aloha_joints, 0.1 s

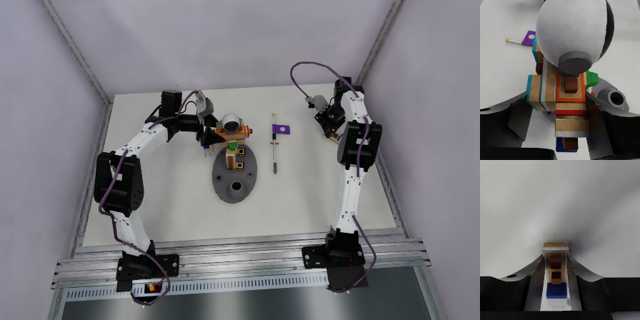R joints -12 143 128 -66 -11 -55, 493 -398 15, 17 16 -97, 70 -71 1, 31. L joints -16 109 82 -14 64 36, 406 46 177, 8 -96 -28, -99 -10 4, 63. Camera -179 4 974, 50 -2 -86, -6 -100 -1
[-0.275, 1.899, 1.437, -0.244, 1.118, 0.620, 0.67, -0.203, 2.504, 2.238, -1.150, -0.187, -0.958, 0.33]

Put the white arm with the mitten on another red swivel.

[-0.275, 1.899, 1.437, -0.244, 1.118, 0.620, 0.24, -0.203, 2.504, 2.279, -1.204, -0.188, -0.957, 0.00]
